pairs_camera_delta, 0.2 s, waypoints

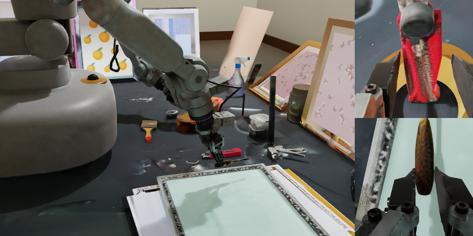R 123 128 990, 32 80 51, 45 34 -83, 15. L 61 -38 1449, 71 64 -30, -61 33 -72, 42. Camera 600, 0 -93 -38

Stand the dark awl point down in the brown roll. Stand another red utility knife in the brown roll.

R: rotation rx=+0.0 ry=+0.0 rz=+0.1 grip=-15 | L: grip=+2
